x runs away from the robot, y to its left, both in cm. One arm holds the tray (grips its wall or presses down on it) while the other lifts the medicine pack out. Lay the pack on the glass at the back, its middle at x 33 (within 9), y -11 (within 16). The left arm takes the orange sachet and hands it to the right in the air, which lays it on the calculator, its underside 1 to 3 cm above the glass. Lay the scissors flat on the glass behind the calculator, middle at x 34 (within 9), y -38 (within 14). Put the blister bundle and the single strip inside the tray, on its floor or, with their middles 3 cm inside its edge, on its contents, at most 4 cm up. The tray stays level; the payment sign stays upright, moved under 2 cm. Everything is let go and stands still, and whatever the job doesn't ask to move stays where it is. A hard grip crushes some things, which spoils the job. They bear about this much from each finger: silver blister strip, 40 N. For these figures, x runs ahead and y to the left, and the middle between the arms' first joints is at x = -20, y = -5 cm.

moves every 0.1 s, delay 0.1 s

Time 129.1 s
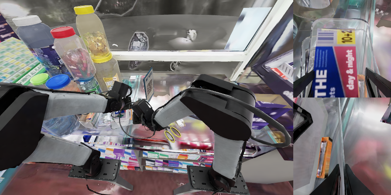C546 R478636347458567562591533526011 L454624360489575565599500517076

R501503499 L505460511507500497490
R501503499 L505461512507500497490
R501503499 L505464511507500497490
R501503499 L505466511507500497490
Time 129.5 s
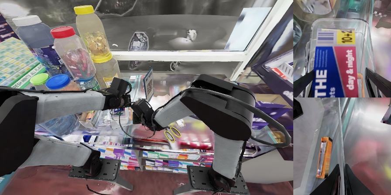C546 R478636347458567562591532527011 L454620360488575565599501517076

R501503499 L505466510507500497490
R501503499 L504466510507500497490
R501503499 L505467510507500497490
R501503499 L505470510507500497490
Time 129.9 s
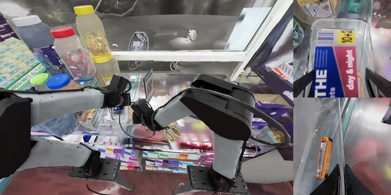C546 R478636347458567562591532527011 L454617360488576564599501517076

R501503499 L505472510507500497490
R501502499 L504474510507500497490
R501502499 L504474510507500497490
R501502499 L504474510507500497490
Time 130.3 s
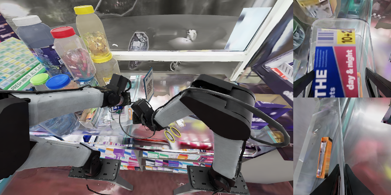C546 R478636347458567561591533527011 L454616360488576564599501517076

R501502499 L505474510507500497490
R501502499 L504479508506500497490
R501502499 L502488504504500498490
R501502499 L500497501
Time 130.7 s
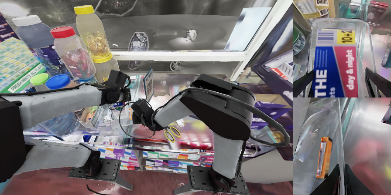C546 R478636347458567561591533527011 L455610362490572568599498517076

R501502499
R501502499
R501502499
hold
R501502499500500499525
R501502499500500499525
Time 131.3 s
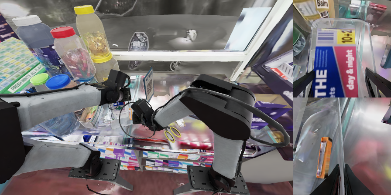C546 R478637347458567561591532527015 L455609362490572569599497517076

R501500499500501501516
R503501500
R503501500498503501500
R503501500498503501500
